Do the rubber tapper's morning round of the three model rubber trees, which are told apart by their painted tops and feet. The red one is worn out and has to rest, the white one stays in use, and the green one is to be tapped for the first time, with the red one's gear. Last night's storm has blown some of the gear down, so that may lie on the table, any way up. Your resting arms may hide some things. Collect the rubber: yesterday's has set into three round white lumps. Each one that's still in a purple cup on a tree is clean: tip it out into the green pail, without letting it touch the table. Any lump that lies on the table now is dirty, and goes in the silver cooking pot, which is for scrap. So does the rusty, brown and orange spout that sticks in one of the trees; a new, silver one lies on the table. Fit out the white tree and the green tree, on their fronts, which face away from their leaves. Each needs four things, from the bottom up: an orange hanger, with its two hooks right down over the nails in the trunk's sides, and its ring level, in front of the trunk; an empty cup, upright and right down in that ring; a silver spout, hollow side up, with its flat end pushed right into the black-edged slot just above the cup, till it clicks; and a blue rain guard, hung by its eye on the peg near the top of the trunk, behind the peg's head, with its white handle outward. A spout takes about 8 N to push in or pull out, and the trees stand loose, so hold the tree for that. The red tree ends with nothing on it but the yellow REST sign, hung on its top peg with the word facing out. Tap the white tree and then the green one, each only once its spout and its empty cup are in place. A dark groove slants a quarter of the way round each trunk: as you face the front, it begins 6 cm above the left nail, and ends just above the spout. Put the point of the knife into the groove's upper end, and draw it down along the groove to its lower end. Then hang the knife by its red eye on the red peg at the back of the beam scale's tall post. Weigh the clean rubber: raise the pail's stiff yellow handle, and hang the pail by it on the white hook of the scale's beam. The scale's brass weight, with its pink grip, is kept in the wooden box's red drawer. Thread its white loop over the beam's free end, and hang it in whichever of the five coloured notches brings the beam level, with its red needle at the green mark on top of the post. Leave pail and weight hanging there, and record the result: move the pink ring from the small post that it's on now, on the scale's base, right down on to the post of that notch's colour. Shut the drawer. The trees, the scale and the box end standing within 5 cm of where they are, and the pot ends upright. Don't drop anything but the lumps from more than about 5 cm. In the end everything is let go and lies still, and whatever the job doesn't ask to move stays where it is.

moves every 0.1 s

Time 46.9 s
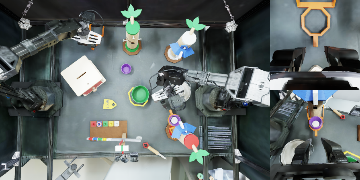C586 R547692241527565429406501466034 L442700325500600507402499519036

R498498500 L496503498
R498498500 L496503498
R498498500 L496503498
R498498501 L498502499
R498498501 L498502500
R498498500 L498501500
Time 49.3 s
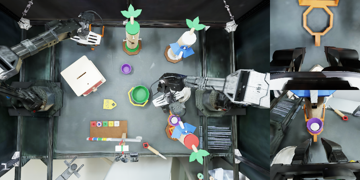C586 R548698234525565429406499466034 L441700325499600506402498519036

R505504496
R505502497
R504501497
R504502498
R504502497
R504501497
R504501498
R504502497
R504501498
R504501498
R505501498
R505501498
R505502498
R504501498
R504501498
R504501498
R504501498
R504501498
R504501498
R504501498
R504502498
R503501498
R503501499
R503501499
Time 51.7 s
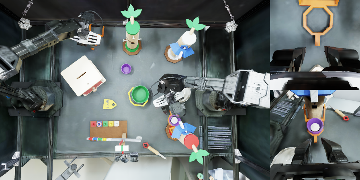C586 R549699233526565428406500466034 L441700325499600506402498519036

R501501499500500500465
R500499500500500500465
R500499500500500500479
R500499500500500500489
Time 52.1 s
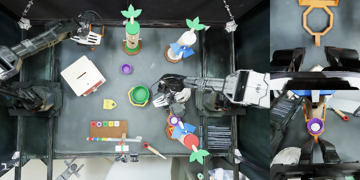C586 R549699233526565428406500466011 L441700325499600506402498519036

R500500500500500500489
R501500500500500500489
R501498500499501500490
R501497501
R502493500496501499490
R502490501494502499490
R502492500495502499490
R501495500
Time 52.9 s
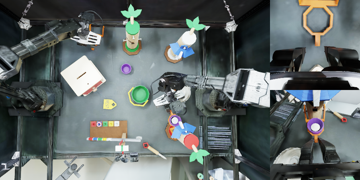C586 R549697234525561425405499467011 L441700325499600506402498519036

R500498500
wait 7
R500500505500501501490
R500500511500502501490
R498500516500504501490
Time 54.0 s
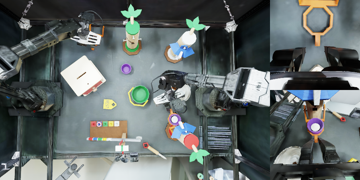C586 R549697236523561424405498470011 L441700325499600506402498519036

R499500518500504501490
R496500524
R491499528
R486498526503505502490
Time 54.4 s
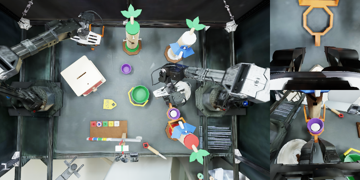C586 R547696244520561423404498473011 L441700325499600506402498519036

R484496522505510503490
R478495519508521502490
R471493519510531502490
R464491518511540502490
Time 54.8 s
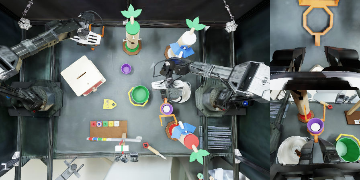C586 R539695251498568426400498501011 L441700325499600506402498519036

R461490517510544503490
R459489515508546503490
R458489515506547504490
R460491516504547504490
